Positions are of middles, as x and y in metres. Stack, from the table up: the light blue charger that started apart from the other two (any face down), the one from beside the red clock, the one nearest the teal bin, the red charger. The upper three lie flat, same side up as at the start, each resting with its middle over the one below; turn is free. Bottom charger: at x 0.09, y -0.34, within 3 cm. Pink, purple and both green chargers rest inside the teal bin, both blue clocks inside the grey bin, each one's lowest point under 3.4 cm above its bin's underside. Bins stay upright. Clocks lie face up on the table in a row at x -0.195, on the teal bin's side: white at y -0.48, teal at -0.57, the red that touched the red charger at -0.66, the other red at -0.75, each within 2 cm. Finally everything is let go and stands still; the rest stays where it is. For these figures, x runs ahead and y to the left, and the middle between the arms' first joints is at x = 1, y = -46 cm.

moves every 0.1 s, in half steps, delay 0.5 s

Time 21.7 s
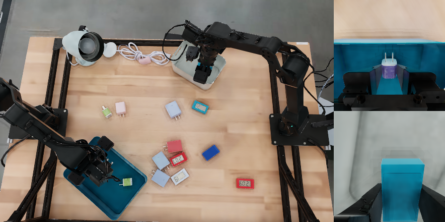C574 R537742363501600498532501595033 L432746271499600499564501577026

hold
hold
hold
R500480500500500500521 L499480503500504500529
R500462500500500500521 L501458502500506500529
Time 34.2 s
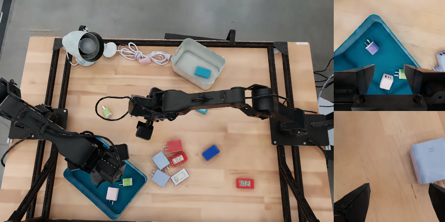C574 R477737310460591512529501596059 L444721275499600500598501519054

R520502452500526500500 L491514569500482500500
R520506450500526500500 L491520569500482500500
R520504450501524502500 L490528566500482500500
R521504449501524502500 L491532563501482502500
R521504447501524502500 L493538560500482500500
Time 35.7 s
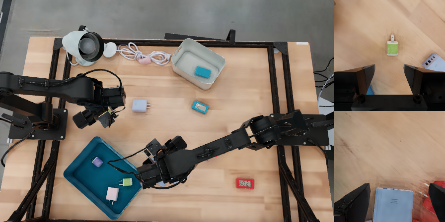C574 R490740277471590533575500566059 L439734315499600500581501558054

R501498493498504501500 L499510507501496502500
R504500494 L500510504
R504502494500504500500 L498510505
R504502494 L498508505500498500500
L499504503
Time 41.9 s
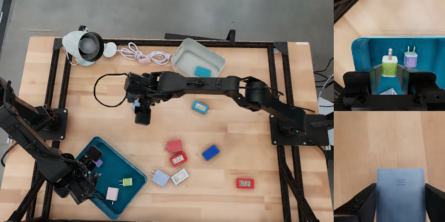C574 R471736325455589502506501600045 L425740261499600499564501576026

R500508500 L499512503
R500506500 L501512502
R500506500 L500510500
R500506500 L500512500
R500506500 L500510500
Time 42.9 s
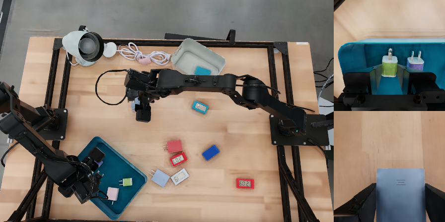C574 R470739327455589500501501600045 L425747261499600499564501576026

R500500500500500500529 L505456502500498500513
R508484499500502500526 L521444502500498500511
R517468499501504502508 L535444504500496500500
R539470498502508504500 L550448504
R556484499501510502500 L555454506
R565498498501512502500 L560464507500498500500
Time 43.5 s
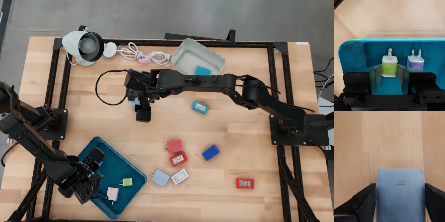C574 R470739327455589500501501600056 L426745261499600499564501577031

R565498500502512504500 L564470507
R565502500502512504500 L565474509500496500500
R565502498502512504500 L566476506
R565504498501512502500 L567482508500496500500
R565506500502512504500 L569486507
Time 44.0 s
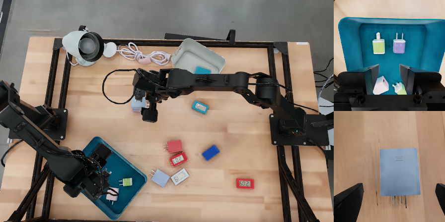C574 R478735326454589502506500600073 L436733262499600499562501578037

R565506500502510504500 L569490507500496500500
R565506498502510504500 L569492507
R565506500500512504500 L569496507500496500500
R565508500500512504500 L569498507
R565510498502512504500 L569502507
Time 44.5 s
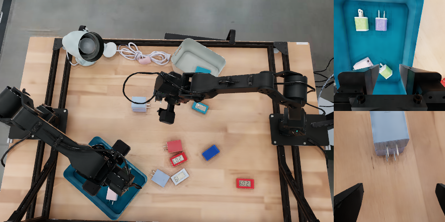C574 R496734326452587509517499599073 L454727264499600499559501580037

R565510498502512504500 L569506507500498500500
R565512500502510504500 L569512507500496500500
R561512499500510504500 L564514507
R539508500499506503500 L541510504
R530506500501506502500 L531510502500498500500
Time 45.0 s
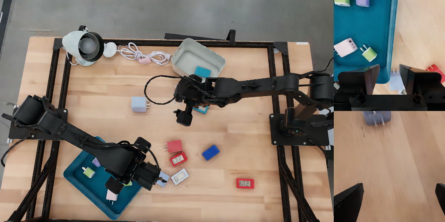C574 R510736325450585514525499597073 L470726266499600499557501582037

R528504499502506504500 L529512501
R530508500501506502500 L529512502
R524506500 L523510503
R517504499501502502500 L517506504
R513502501 L514506502
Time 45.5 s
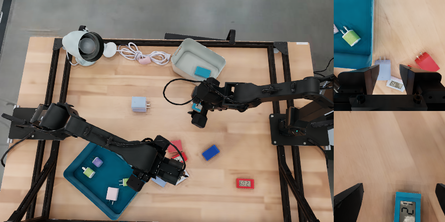C574 R524738325448584518533500594073 L484729267499600499556501583037

R513504501500502500500 L511506500
R511504500500504500500 L509508500500498500500
R509502500 L509506500
R509502500 L509506500
R509502500 L509506500
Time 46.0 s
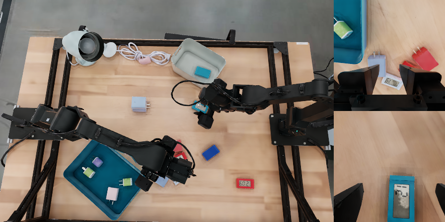C574 R529739325448583520536500593073 L490732268499600499555501583037

R509502500501502502500 L507506501
R507502501 L504502500
hold
hold
hold
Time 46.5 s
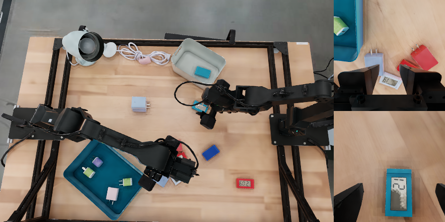C574 R532740325448583521538500593073 L492734268499600499555501584037

hold
R498506501500500500481 L501482487498500495536
R500512500500502500481 L501464478495500489536
R499522498500504500487 L499474459496500491524
R499526498 L498496446498500496506
R500528500 L498530455
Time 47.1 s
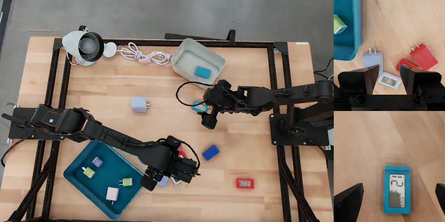C574 R533740325447582522538500592073 L493734268499600499554501584037

R500528500 L498548470501500502500
R500518500 L500540489
R500512500 L499534494502498504500
R500510500 L498534496502500505500
R502510499 L499532498
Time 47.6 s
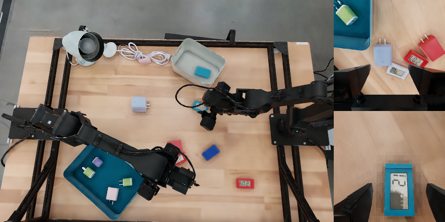C574 R532745325447582523540500592054 L492731258504600497555501583073

R502508499 L500526500502500504500
R500506500 L500518500
R500506500 L501516497
R500506500 L499512498
R500506500 L500512500
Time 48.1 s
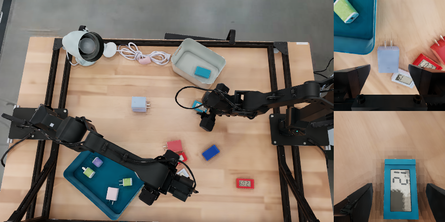C574 R532748325447582523540500592054 L492740257501600498555501584073

R502506499 L500510500
R500504500 L499512498501500502500
R502506499 L498512501
R500504500 L500512500
L500506500
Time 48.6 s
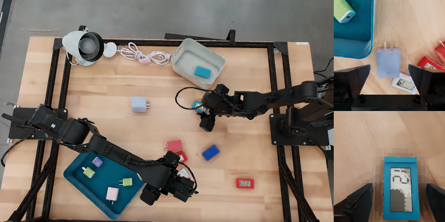C574 R532749325448582523540500592054 L492745256500600499555501584073

hold
hold
hold
hold
hold
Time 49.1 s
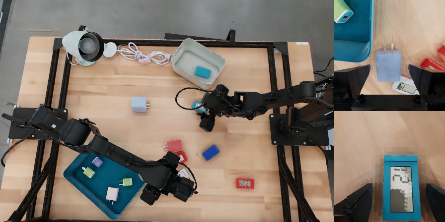C574 R532750325448582523540500592054 L492747256500600499555501584073

R500500500500500500460 L500500500500500500460
R500498500500500500460 L500498500500500500460
R500498500500500500460 L500498500500500500460
R500496500500500500467 L500498500500500500460
R499482487499496498467 L496482511500498500460
R497464477499490498467 L494464520500494500460
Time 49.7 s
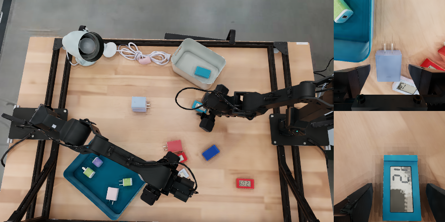C574 R532750325448582523540500592048 L493747256500600499555501584067

R494466457499484498490 L489462540500490500490
R496478441498478496490 L482472554500488500490
R494484431498474496490 L479480562501488502490
R494486433498476496490 L481480561500488500490
R493486433499476498490 L483482560500488500490
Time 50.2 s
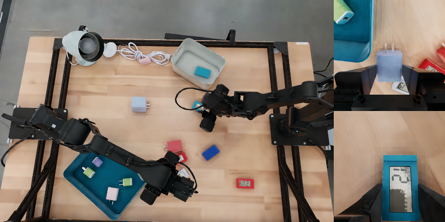C574 R532748324448582522539500592033 L492745257499600499554501584045

R494488433499474498490 L482484563500486500490
R494488431499474498490 L482484563500486500490
R494490431499474498490 L480484563500488500490
R494492431499476498490 L479486562500488500490
R494492431500476500490 L480486563500488500490
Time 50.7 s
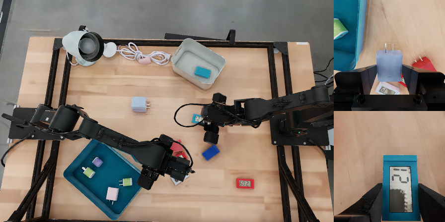C574 R531743307447584510518500598033 L488738272499600499544501590045

R494492431500474500490 L482486563500486500490
R495494430500474500490 L480486563500488500490
R496494432498474501490 L480488563500488500490
R494494431499474503490 L480488563500488500490
R494494433499476503490 L482488563500486500490
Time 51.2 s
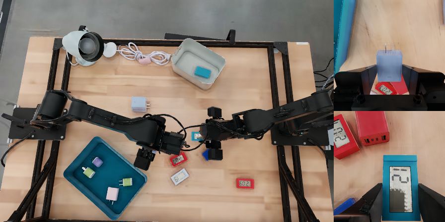C574 R530741292447585499499500600033 L484735286499600499534501594045

R494496431499476503490 L481488561500488500490
R494496431500476504490 L480490563500488500490
R494498431500474504490 L480490563500488500490
R495502430500474504490 L479492562500488500490
R494506437499476503490 L480494559500488500490
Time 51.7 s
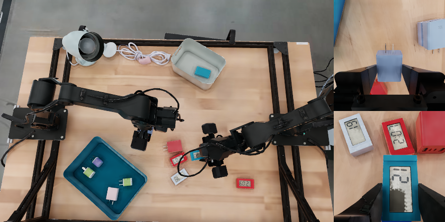C574 R529739275448585487477501597033 L479732302499600499524501597045

R495504459499486503490 L486496539500492500490
R498516481499494503490 L490498531500494500490
R499528494 L491500528500494500490
R501532497 L490502533500494500490
R499524498500498500490 L492502526501494502490
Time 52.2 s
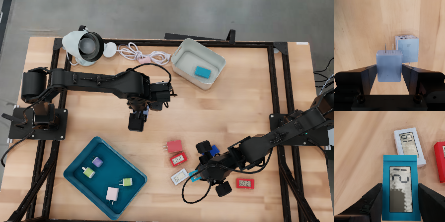C574 R527740258450583476456500590033 L474729317500600499513501599045

R501514497 L494500516
R502512499 L499504507
R500512500 L501508502
R500512500 L498512501
R500512500 L498510501
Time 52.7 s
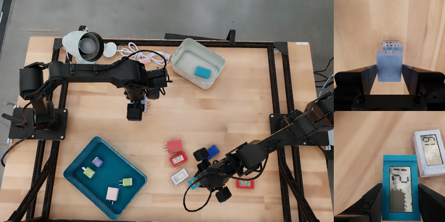C574 R527745254450582472452500588033 L472729326499600499507501600045

R502512499 L498508501
R502510499 L500506500
R501510502 L498508501
R500506500 L501506502
hold
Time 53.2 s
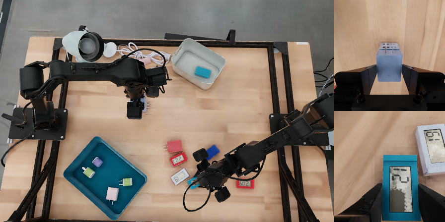C574 R527748254450582472452500587033 L471731327499600499506501600045

hold
hold
hold
R498484501503500497538 L500498500499500498522
R498468501504498494538 L500496500499500498522
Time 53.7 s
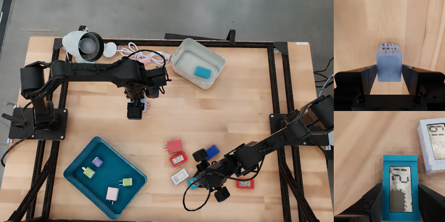C574 R527750254450582472451500587033 L471733327499600499506502600045

R480460504509496485534 L499482498500500500519
R466468508514494477514 L499470498
R456476509517494473500 L500458500
R458486510517494473500 L498458501
R469490505511496484500 L500470500
R476492504509496485500 L500482500
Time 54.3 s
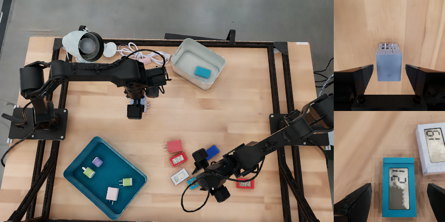C574 R526746254453584474451500587062 L472732327500600499506501600063

R478496505509496485500 L500486500
R476492506507496486500 L500486500
R482496504506496489500 L498490501
R487496501504498494500 L500494500
R490496502504498494500
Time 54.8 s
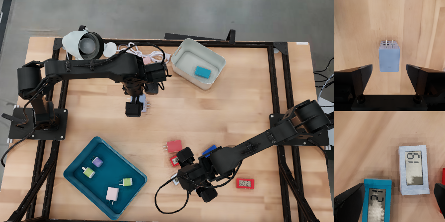C574 R517742256471594483447499585070 L471724327499600499506501600065

R490498502504498494500
R490496502504498494500
R490496502504498494500
R491496504502498495500
R493496503502500495500
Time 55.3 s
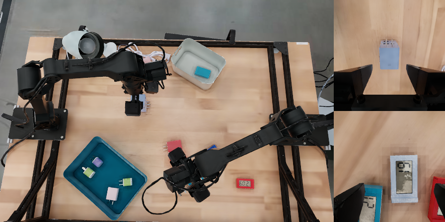C574 R513741257481597487444500583070 L471721327499600499506501600065

R495498502
hold
hold
hold
hold
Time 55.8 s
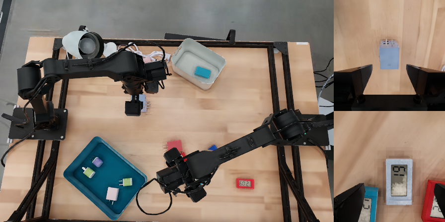C574 R511740257487599490443501582070 L471721327499600499506501600065

hold
R499514498500498500484
R499528498500498500484
R499534498502498499490
R500528500
R500524500
R502520499
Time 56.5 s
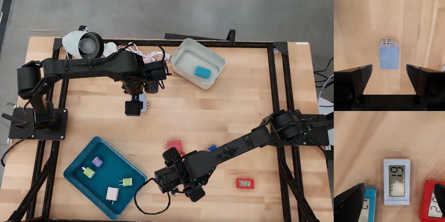C574 R510740257488599490443501582065 L471721327499600499506501600065

R500514500
R500510500
R500510500
R500510500
R500512500
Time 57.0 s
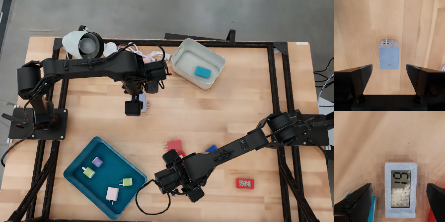C574 R510746257488599490442501582055 L471721327499600499506501600065

R500512500
R500508500
R500504500
hold
hold
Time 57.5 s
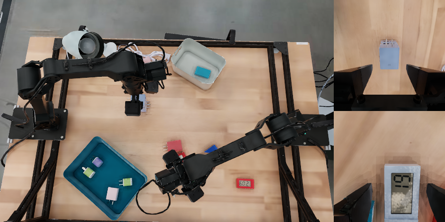C574 R510749257488599490442501582055 L471721327499600499506501600065

hold
R500500500500500500460
R500498500500500500460
R500498500500500500460
R500498500500500500467
R498484501500508500467
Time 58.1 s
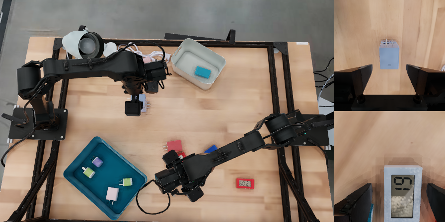C574 R510750257488599490442501582055 L471721327499600499506501600065

R496472500500516500467
R490474498500528500490
R485484496497536499490
R482492495497538499490
R482496495500538500490
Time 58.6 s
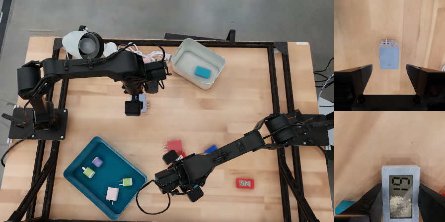C574 R510750257488599490442501582033 L471721327499600499506501600065

R482498495500540500490
R482500493500540500490
R482504493498538501490
R483506496498538501490
R490504498498524501490
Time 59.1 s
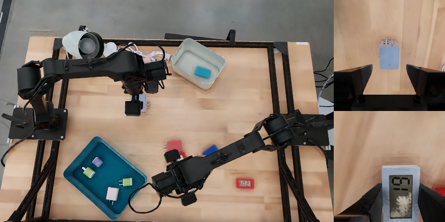C574 R507746256486599494469501595033 L471721327499600499506501600065

R497506497500510500490
R500510500
R498510501
R500510500500502500490
R500512500
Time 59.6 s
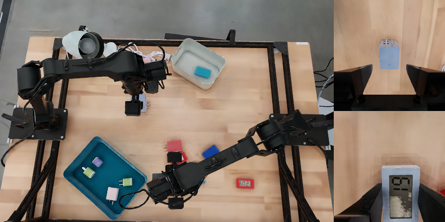C574 R503747254485599498498501600033 L471721327499600499506501600065

R500512500
R501508502500502500490
hold
hold
hold
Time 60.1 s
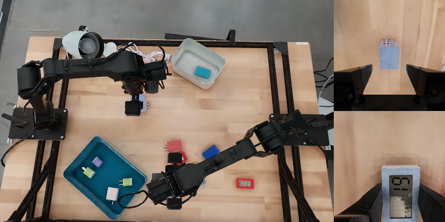C574 R503749254485599499500501600033 L471721327499600499506501600065

hold
hold
hold
hold
hold
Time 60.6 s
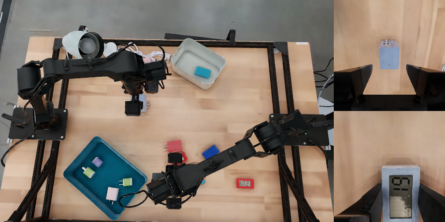C574 R503750254485599499501501600033 L471721327499600499506501600065

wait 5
R501484502500506500540
R500468500497510499540
R501468508495522498540
R506476513493530494521
R509486520493536494506
R510486522493538494500
R510492524495536493500
R510492524495536493500
R509494525495536493500
R509496525495536493500
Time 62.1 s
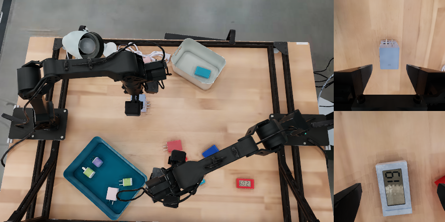C574 R504744257488599499521504598077 L471721327499600499506501600065

R509496525496538495500
R509496526496538495500
R511496526495536493500
R511496526497536493500
R506498515498522496500
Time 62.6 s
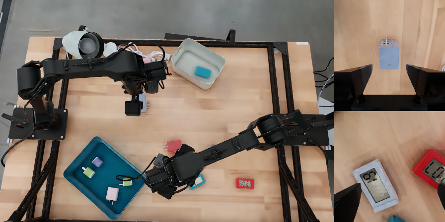C574 R506742262492600499548505587077 L471721327499600499506501600065

R505498511498520496500
R506498513498520496500
R505496515498522496500
R502498510499514498500
R502500505499512498500
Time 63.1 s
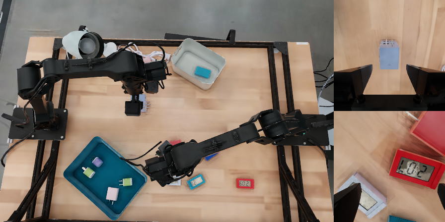C574 R508741268496600498573505568077 L471721327499600499506501600065

R503498507499512498500
R504498509499514498500
R502498510499514498500
R504498509499514498500
R502498505499510498500
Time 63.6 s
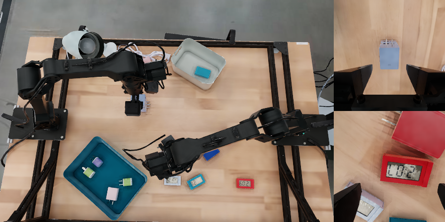C574 R509740271498600498583503556077 L471721327499600499506501600065

hold
hold
hold
hold
R500514500
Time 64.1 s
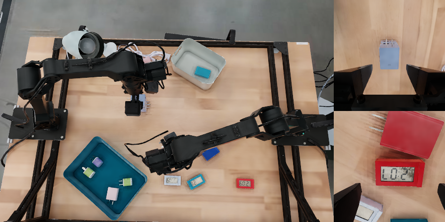C574 R509740273499600498588502547077 L471721327499600499506501600065

R498528501
R501536502
R500530500
R500524500
R500520500
R501514502
